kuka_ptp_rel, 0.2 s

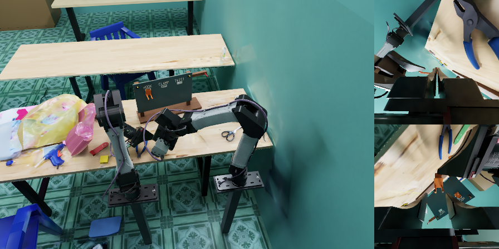R joints 63 85 52 -20 15 -97, 242 70 130, 50 40 -77, 27 77 58, 52. L joints 10 112 62 -73 44 -102, 256 129 75, -27 -75 -60, 71 27 -65, 2. Camera -539 74 974, 69 -10 -72, -14 -99 0

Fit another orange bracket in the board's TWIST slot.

R: PTP_REL {A1 -0.87, A2 3.25, A3 0.36, A4 2.51, A5 -0.74, A6 -0.56}
R: GRIP(52.7)
L: PTP_REL {A1 -0.24, A2 0.05, A3 0.08, A4 -0.04, A5 -0.04, A6 0.02}
L: GRIP(0.0)
